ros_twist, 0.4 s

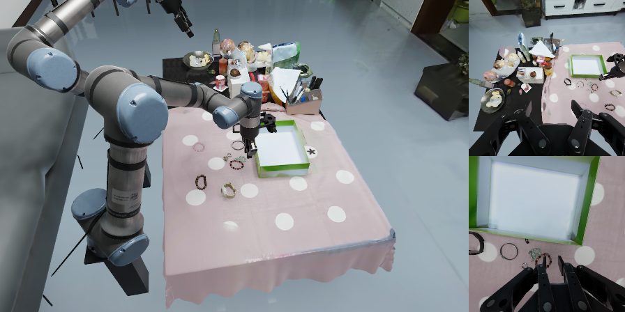R 540 -47 88, 0 0 -100, 10 -100 0, 29. L 371 360 427, 48 3 -87, -1 -100 -4, 88. Camera 337 -904 996, 12 68 -72, 99 -17 0

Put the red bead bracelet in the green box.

right_twist: {linear: {x: -0.029, y: 0.010, z: -0.030}, angular: {x: 0.00, y: 0.00, z: 0.71}}
right_gripper: {position: 0.079}
left_twist: {linear: {x: 0.000, y: 0.000, z: 0.000}, angular: {x: 0.00, y: 0.00, z: 0.00}}
left_gripper: {position: 0.088}
